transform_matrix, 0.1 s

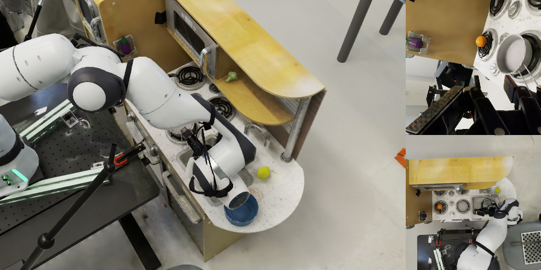R 523 -133 213, 5 94 -33, 30 -33 -90, 38. Camera 191 -794 1363, 28 46 -84, 86 -51 0
matrix: 0.954 0.296 0.051 0.523 0.051 -0.327 0.944 -0.133 0.296 -0.897 -0.327 0.213; gripper: 0.038

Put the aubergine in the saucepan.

matrix: 0.855 0.516 0.056 0.507 0.131 -0.317 0.939 -0.075 0.503 -0.795 -0.338 0.264
